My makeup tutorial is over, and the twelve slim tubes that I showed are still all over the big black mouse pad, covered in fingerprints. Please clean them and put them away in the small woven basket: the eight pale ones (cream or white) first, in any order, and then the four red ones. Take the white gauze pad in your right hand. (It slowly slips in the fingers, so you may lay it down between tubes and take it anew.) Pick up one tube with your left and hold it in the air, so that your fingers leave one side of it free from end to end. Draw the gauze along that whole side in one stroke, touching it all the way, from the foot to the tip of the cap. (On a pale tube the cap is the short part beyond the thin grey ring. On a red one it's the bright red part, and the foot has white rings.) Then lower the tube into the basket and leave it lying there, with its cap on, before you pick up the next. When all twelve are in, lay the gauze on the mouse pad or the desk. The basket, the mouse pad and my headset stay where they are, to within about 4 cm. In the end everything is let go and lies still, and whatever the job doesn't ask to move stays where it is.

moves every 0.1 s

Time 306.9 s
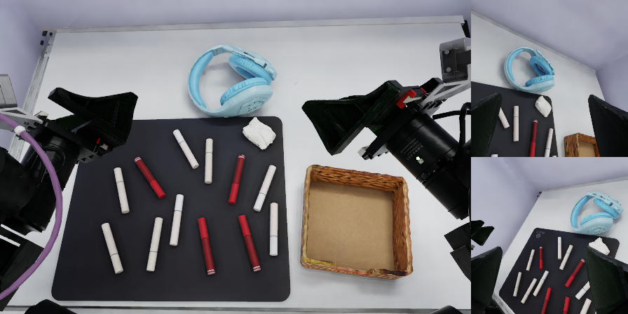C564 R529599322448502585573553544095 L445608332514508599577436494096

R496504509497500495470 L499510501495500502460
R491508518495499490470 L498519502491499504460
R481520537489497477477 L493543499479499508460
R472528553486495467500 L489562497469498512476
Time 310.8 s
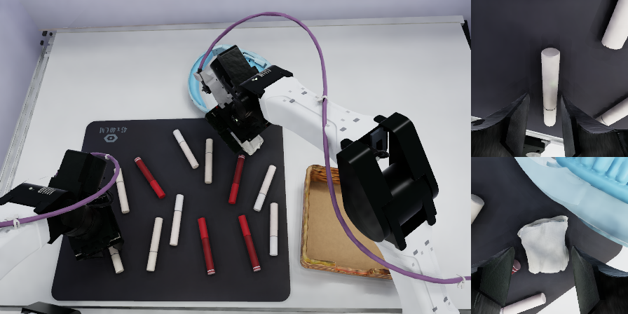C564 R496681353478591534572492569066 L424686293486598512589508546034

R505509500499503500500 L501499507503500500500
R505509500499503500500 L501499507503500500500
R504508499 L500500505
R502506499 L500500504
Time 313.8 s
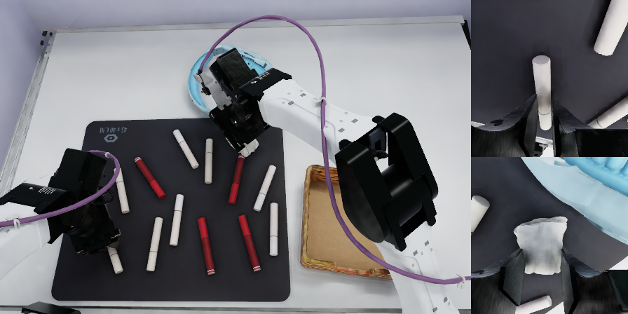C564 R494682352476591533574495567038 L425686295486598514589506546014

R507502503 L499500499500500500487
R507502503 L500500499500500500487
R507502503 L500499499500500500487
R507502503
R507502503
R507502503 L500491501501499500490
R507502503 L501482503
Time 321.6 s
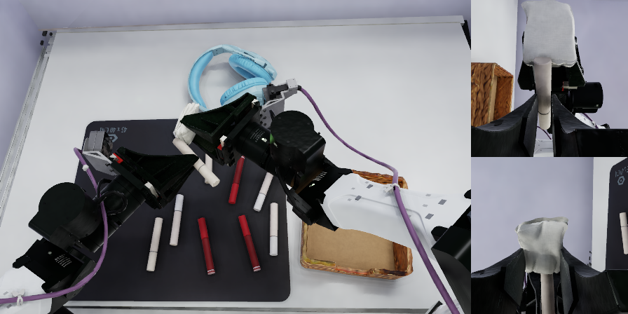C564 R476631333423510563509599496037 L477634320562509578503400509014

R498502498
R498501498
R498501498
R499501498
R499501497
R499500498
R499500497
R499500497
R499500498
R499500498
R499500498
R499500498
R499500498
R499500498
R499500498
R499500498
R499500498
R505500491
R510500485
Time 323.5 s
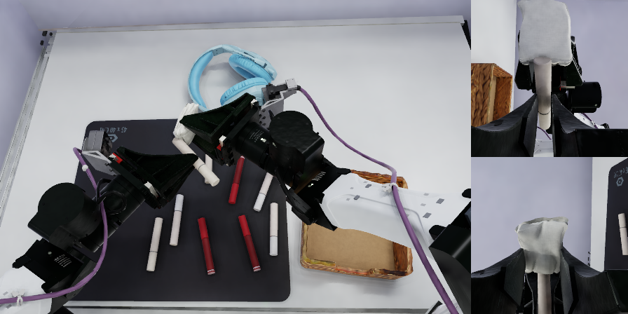C564 R476631333423510563510599497037 L477633320563508578503400508014

R519501476
R525500469
R528499466500498501490
R527496466
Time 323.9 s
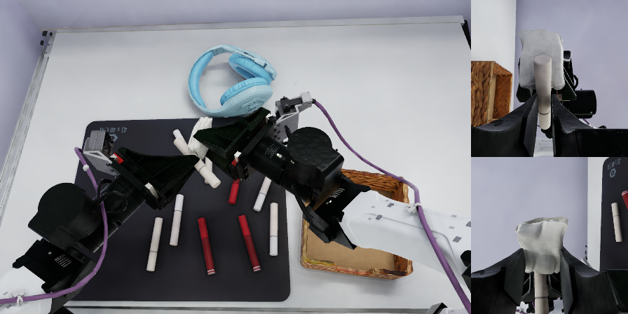C564 R483632325423511563511599496037 L477633320564508577503400508014

R527496467
R527496467 L498501501
R527496467 L497501503
R528498467 L497501503
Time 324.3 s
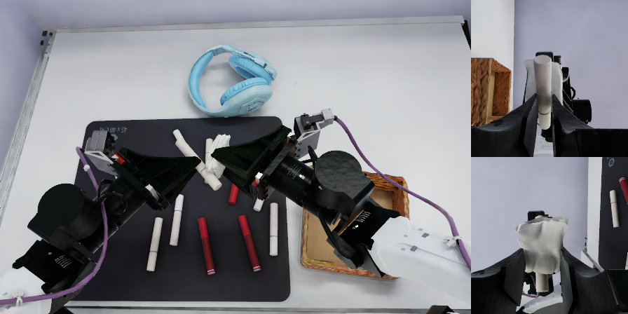C564 R490631316422509562510599497037 L478632319565508575503400508014

R527500468 L496502504500497500490
R527503470 L496503504499497500490
R526505486498502499490 L496503504499497500490
R528508504497506499490 L497503503
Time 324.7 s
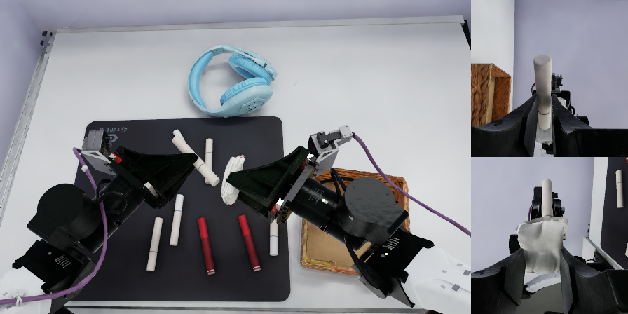C564 R495628306419506558507600500037 L476632321562507578502400507014

R540508542497518498490 L500503499
R551509569496526498490 L502503497
R562506585496532498490 L514500501498505503490
R565502590497533499490 L524497507496506506490
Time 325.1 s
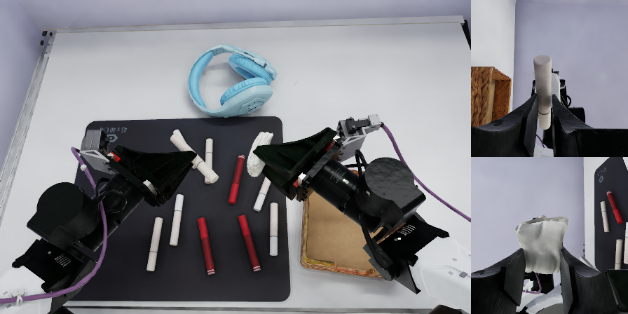C564 R508630321431510571509599495037 L476632322561508579502400508014

R568493588499532500490 L544493516494510512490
R573490585501532501490 L559494519492513517490
R579491580501531501490 L573502519490516523490
R584493576502531501490 L580513517488518527490
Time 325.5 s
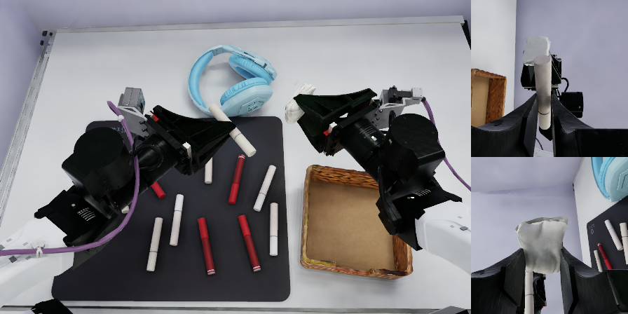C564 R526630343452512587509599490037 L495624330568517571514402510014

R589493570502530501490 L584526509487519531490
R593491565503530501490 L584535502487520533490
R598491558504529501490 L581547489488521534490
R601491553505529501490 L578553481489522535490
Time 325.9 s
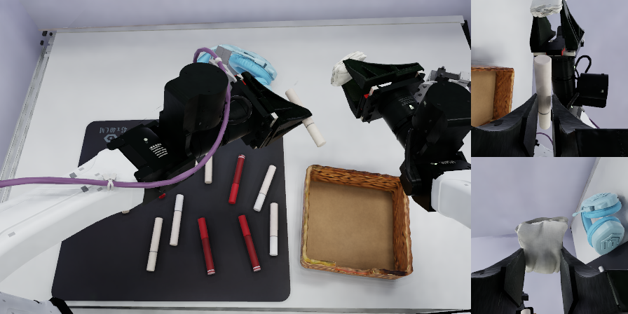C564 R550632361474514596506599487037 L525626334574539555539409512014

R602493546504528501490 L571563471489523536490
R602494539504527500490 L566568464490523536490
R589493529504523500490 L555575456490523536490
R578492521505521500490 L547580450491523535490
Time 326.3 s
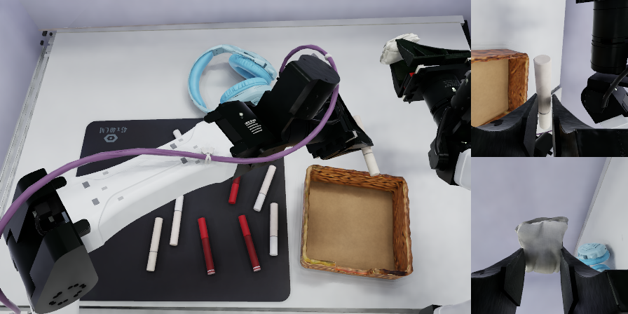C564 R575633371493514599504599486037 L550641327570562536564424506014

R564492514505518500490 L533586447491522535490
R558492511504516500490 L523590447491521534490
R547490508504513500490 L508587453491517531490
R538489505504511500490 L498582460491514528490
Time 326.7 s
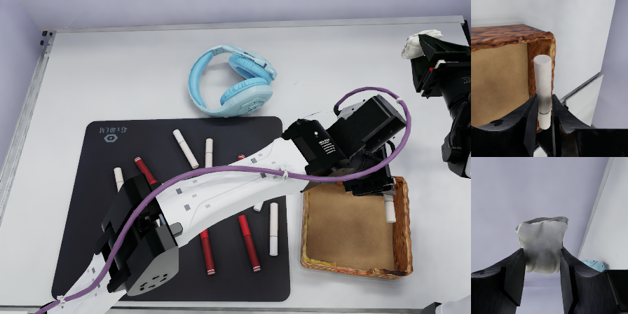C564 R584634374500513599503599487037 L563664315557580520582442496014

R529490503504510500490 L488570469492510523490
R525491502504509500490 L485556478493507518490
R526491502504509500490 L485540484495505513490
R525491502503509500490 L489527486496504510490
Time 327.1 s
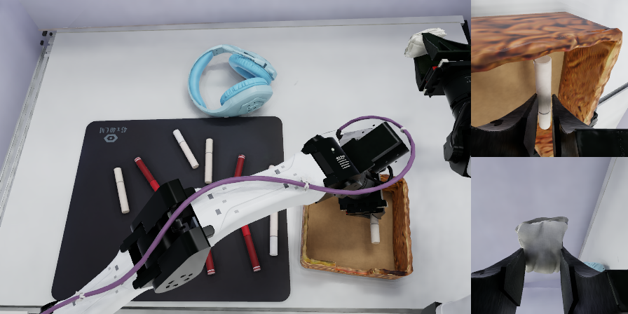C564 R586633374502512599503599488037 L561680310546588513589454495014

R523492501503508500490 L491517487497503507490
R518493501502507500490 L492513488498503506490
R511496501502505500490 L492511488498503506490
R505498501 L492511488498503506490
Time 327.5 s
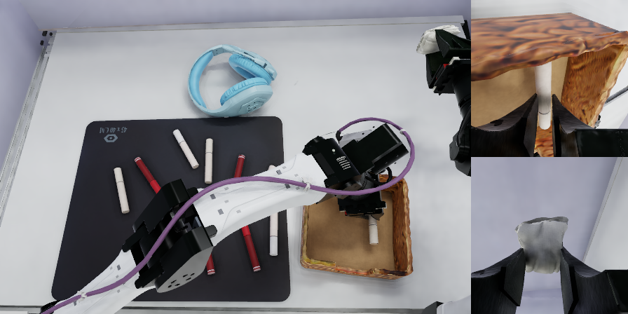C564 R591632374508510599503599490037 L560681310545588513589455495014

L492511488498503506490
L492510487497503506490
L493510489498502505490
R498501500 L494508492498502504490
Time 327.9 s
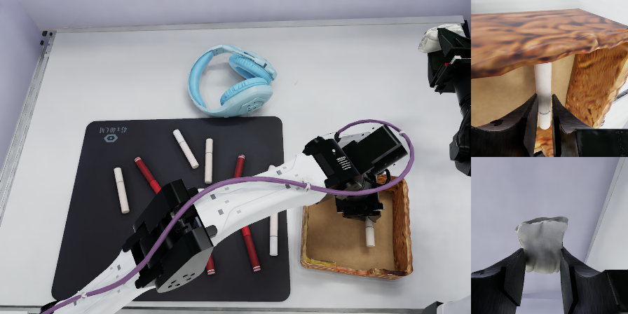C564 R591631374509509599503600490037 L559682309543590512590458494014

R498502500 L497506494498501503490
L497505496
L498504498
hold
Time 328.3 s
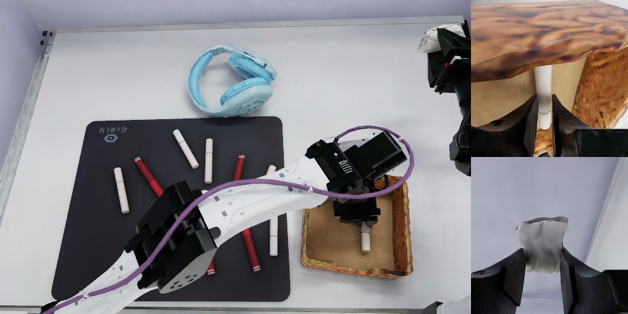C564 R591631374509509599502599490037 L557685308539591510592461494014

L503495502
L503495502
L503495502
L502496501
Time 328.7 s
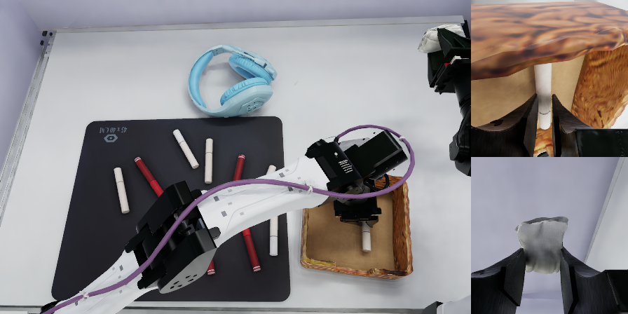C564 R591631374509509599502599490037 L557685308540591510592461494014

L502497501
L502497501
L502497501
L501498500
hold
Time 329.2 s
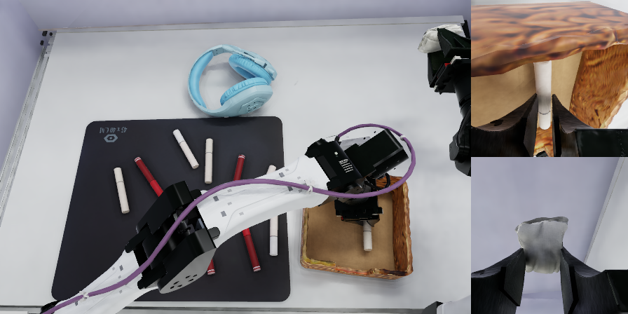C564 R591631374509509599502599490037 L558684308540591510592460494014

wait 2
L500500500500500500521
L500500500500500500521
L500500500500500500519
hold
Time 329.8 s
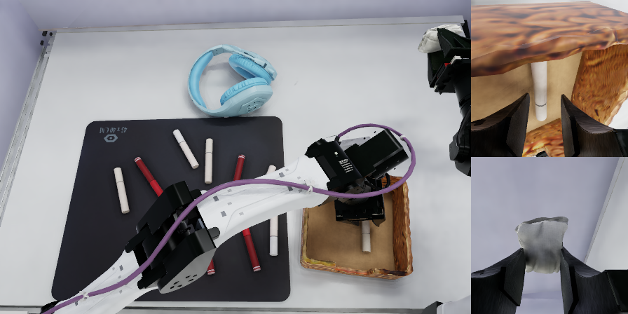C564 R591631374509509599502599490038 L558684308540591510592460494034

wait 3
L501490501501500498500
L502480502502500496500
L495459506505500494500
L488438510507499492500
L463430518509498495500
L443428527511498498500
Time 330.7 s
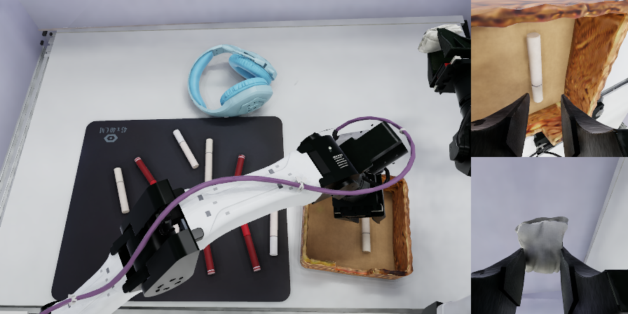C564 R591631374509509599502599490038 L554673308543589513590458493034

L420445533511496504500
L409466534510496509500
L402487523507497514500
L402498512505499516500
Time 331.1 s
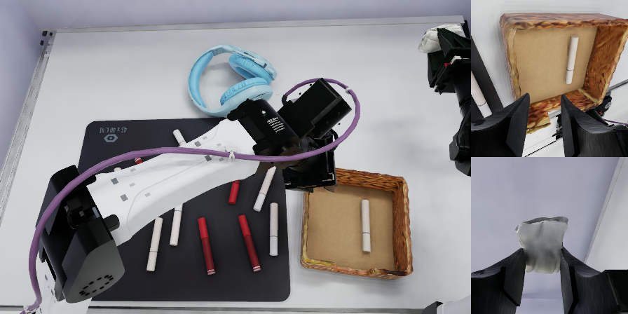C564 R591631374509509599502599490038 L529661318537590522593463495034

L401504501503500517500
L401504496503500517500
L401506490502500517500
L401509486502500517500
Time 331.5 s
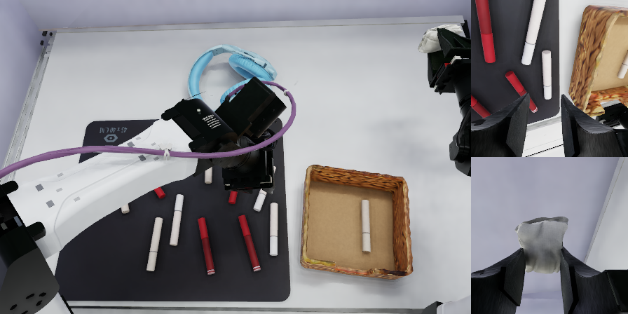C564 R591631374509510599502599490038 L500663318523594524597477498034

L403515479500501517500
L404521474499501517500
L408526469498501517500
L410530465497502517500
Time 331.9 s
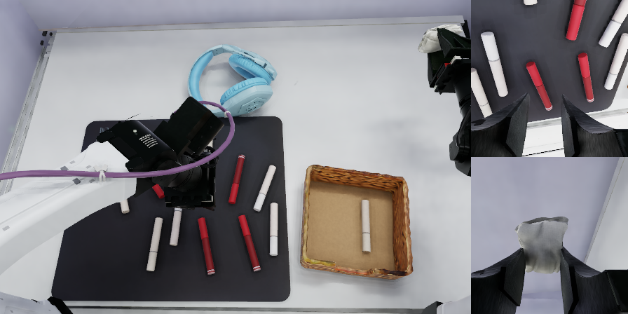C564 R591631374509510599502599490038 L473668310509597523600491500034

L420534464496502516500
L428536464496502515500
L448533473497502511500
L464528483499503508500
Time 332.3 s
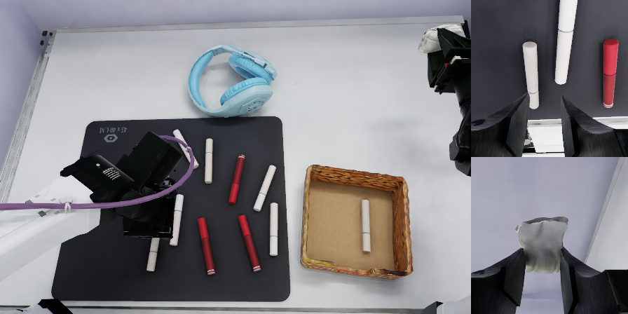C564 R591631374509510599502599490038 L453678300497598518600503500034

L481517494501502504500
L489509499502502503500
L492504500
L492503499
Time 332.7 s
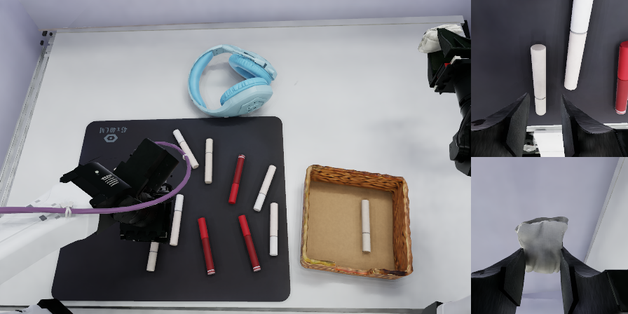C564 R591631374509510599502599490038 L451680300496598519600504498034

L491503497
L491503497
L492503496
L494502498
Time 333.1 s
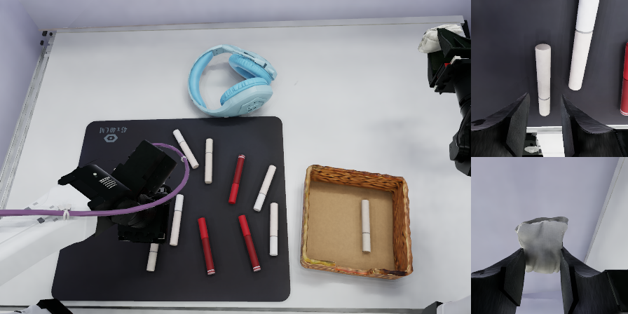C564 R591631374509510599502599490038 L450681299495598520600506498034

L496502498
L498501499
hold
hold
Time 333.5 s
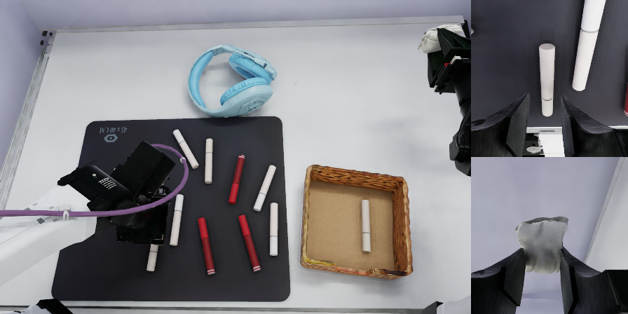C564 R591631374509510599502599490038 L449681299494598520600506498034

hold
L501506501
L502512501
L502515501
L502515502
L502512502
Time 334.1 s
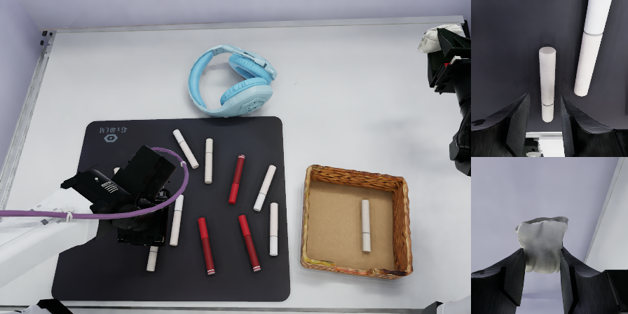C564 R591631374509510599502599490038 L449684299494598520600506498034

L502508502
L502506502
L502505501
L501505501
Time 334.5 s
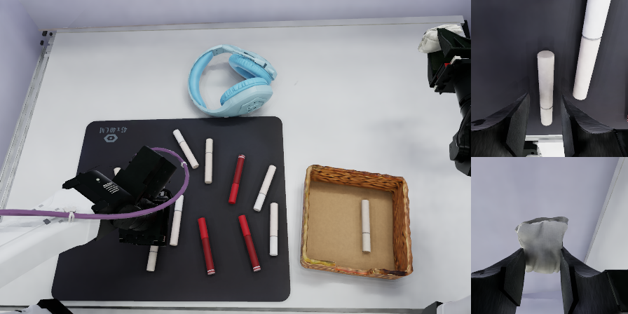C564 R591632374509510599502599490038 L449684299495598521600506498034

L501505500
L501504500
L501502500
hold
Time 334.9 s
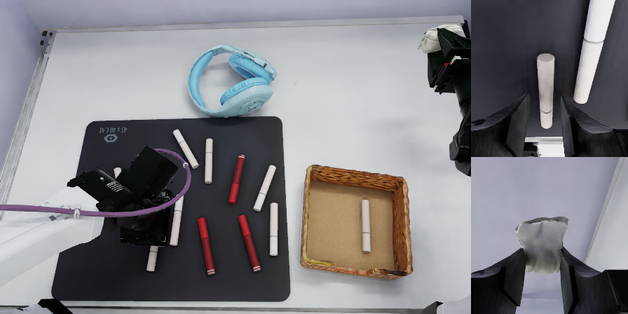C564 R591632374509510599502599490038 L449686299494598519600507498034

hold
hold
R490500501500497500490 L501500500500500499466
R479500502500495500490 L501500500500500499466
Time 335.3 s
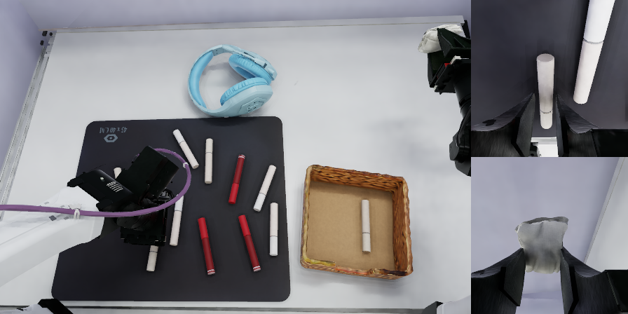C564 R591632374509510599503599490038 L449686299494598520600506498018

R453500502500489500490 L501500500500500499478
R429500502500484500490 L500500499499500499487
R412500498499481500490 L501490501500499499487
R407500494500479500490 L503479502501499498487
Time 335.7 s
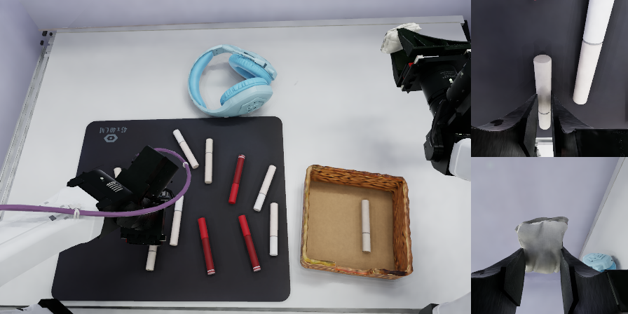C564 R570632376492510599504599491038 L449686299494598519600506498014

R409500488500480500490 L518467516509490487490
R411499484500480500490 L533455532518482476490
R412498478500480500490 L547448546527473461490
R413498474500480500490 L557446557532468451490
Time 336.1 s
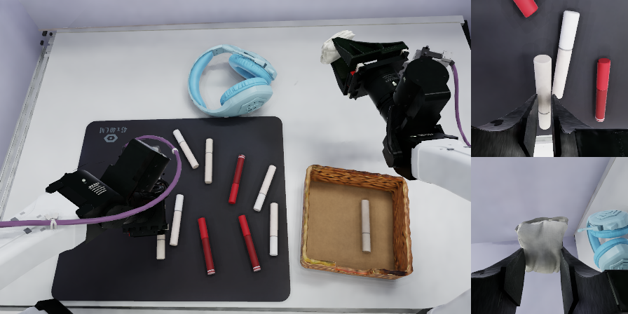C564 R540632371470510595506599491038 L456676306508594534598487512014

R417498469500480500490 L558441556532468442490
R421497466500481500490 L555438551530470438490
R427497464501482501490 L548423543529475432490
R432497463501483501490 L543406538530480428490
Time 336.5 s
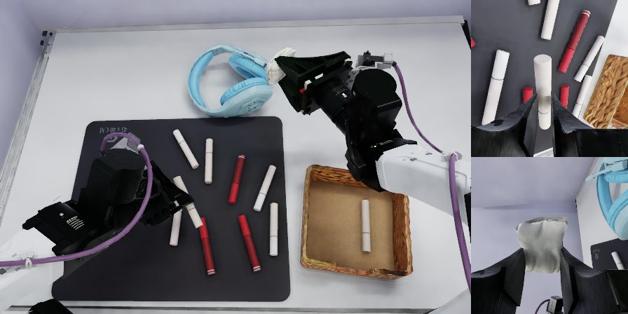C564 R514632362450511586508599492038 L468667316536570561572437529014

R439496462501484501490 L532396525530486429490
R444496462501485501490 L524390513529492432490
R450496463501486501490 L515400502525497444490
R454496463501487501490 L508412496521500454490
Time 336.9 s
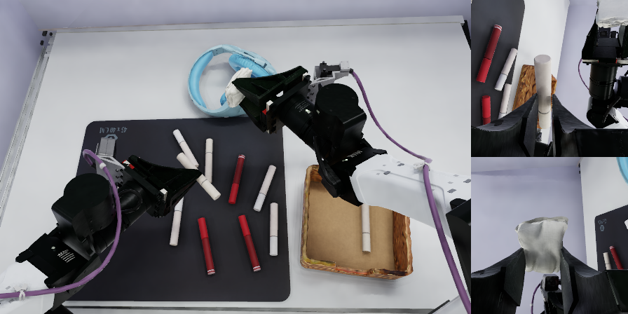C564 R496632350436511576509599494038 L474648321555531578525405520014

R459496465501488501490 L505433495516502469490
R463496467501489501490 L503452496512502479490
R469496470501491501490 L502467497509502487490
R472496472501492501490 L501476497507502492490
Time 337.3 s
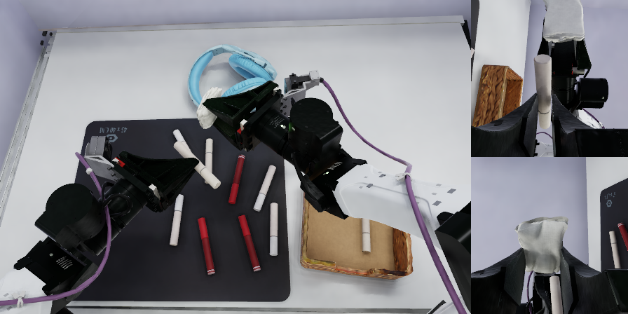C564 R484632340428511568510599495038 L476638321559515580507401513014

R477496476501493501490 L501481497506502494490
R480496478501493501490 L501483497505502495490
R485496483501495501490 L501485497505502496490
R488496487501496501490 L501489497504502497490
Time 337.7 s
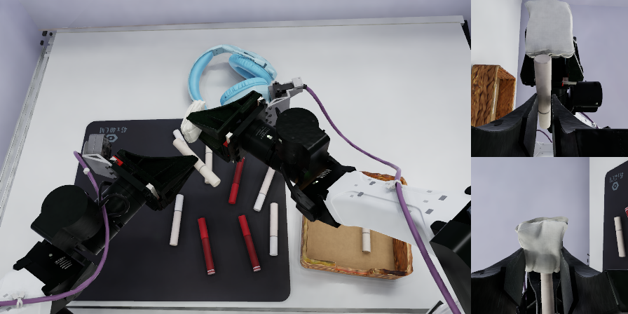C564 R478632334423511563510599495038 L476634320560510579503401509014

R490496489501497501490 L500493498
R491496490501497501490 L500498499
R494496493
R495496494 L500502500
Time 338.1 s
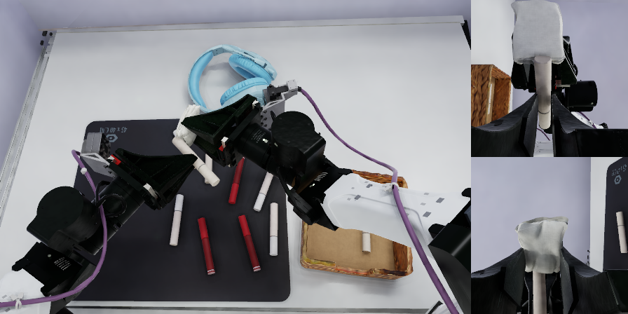C564 R477632333422511562510599495038 L476632320561507579502400507014

R496496496 L500503501
R496496496 L500502501
R497496496 L500502501
R497496496 L500502501
R497496497 L500502501
R497496497 L500502501
R498496497 L500502501
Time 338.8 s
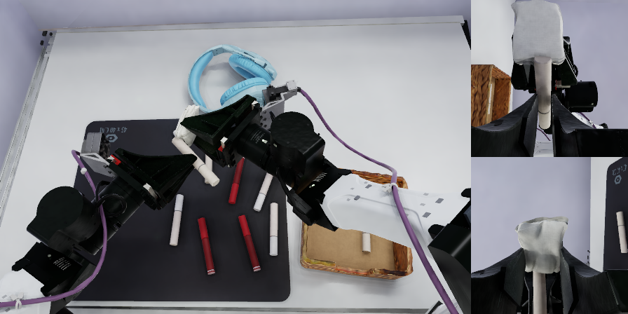C564 R476632332422511562510599496038 L476633320561507579502400507014

R498496498 L501502500
R498496498
R498497498 L501502500
R498497498 L501502500
R498497498
R498498498
R498498498
R498498498
R499498498
R499498498
R499498498
R499499498
R499499498
R499499498
R499499498
R499499498
R504499492
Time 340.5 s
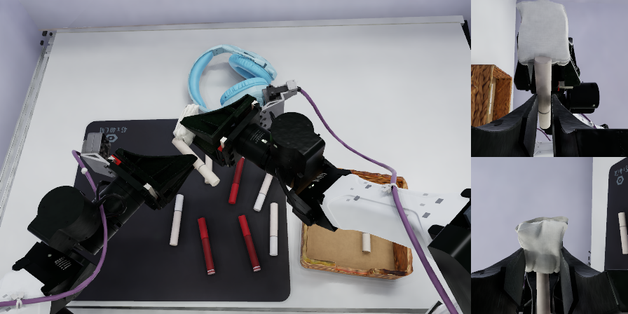C564 R476632332422509562509600496038 L476633320561508579502400508014

R510499485
R518500477
R525499470
R527498469
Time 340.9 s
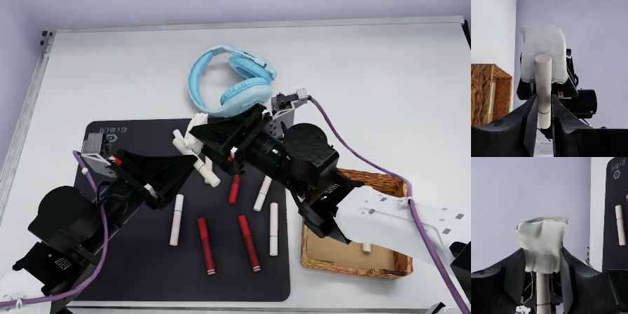C564 R481631327422510562509599496038 L476633320562508578502400508014

R527499469
R526501469
R526503469 L498499502
R527504470 L498499502
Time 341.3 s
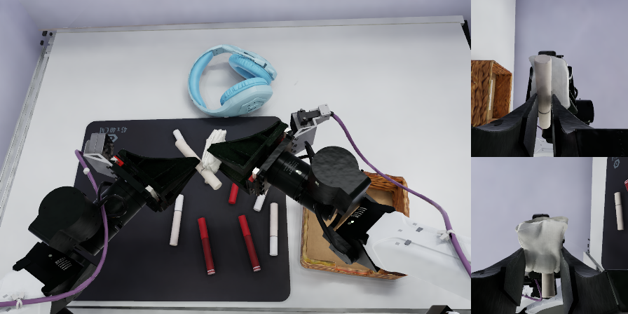C564 R489630318422507562508600498038 L478633319564508577503400508014

R527506470 L497499503
R526507471498499498490 L495499505500496500490
R525509473497499497490 L495499505500496500490
R525511490496503497490 L496499505500496500490
